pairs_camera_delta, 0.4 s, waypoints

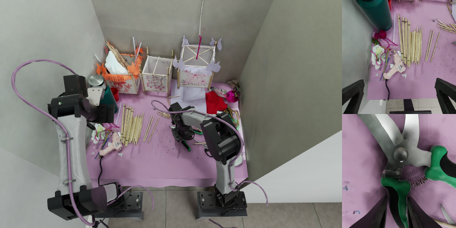R 59 132 998, 0 53 85, 94 -28 18, 25. L -276 3 732, -2 9 100, 100 2 2, 90. Camera 932, 1 -53 -85

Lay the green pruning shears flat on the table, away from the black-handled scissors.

R: position x=+0 y=-11 z=-17 rotation rx=-0.7 ry=-0.2 rz=-0.1 grip=-25
